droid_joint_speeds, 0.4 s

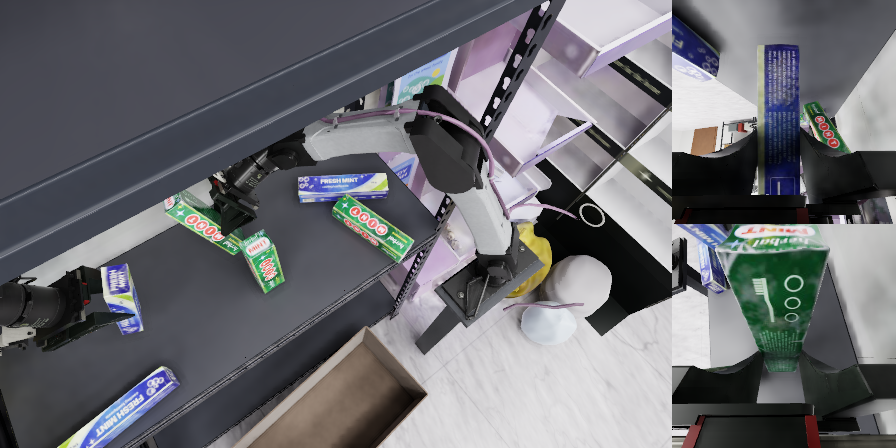R joints 37 122 95 -15 -43 -16, 366 5 115, 3 87 -50, 96 -17 -23, 46. L joints -15 103 87 -71 23 -90, 306 213 147, -5 -40 -92, 96 -26 6, 48. Camera -60 40 795, 38 -27 -88, -58 -81 0

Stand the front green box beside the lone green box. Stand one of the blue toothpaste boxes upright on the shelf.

[-0.02, 0.01, -0.27, 0.70, -0.35, -0.02, 1.00, 0.06, 0.05, -0.33, 0.29, 0.34, -0.05, 0.94]
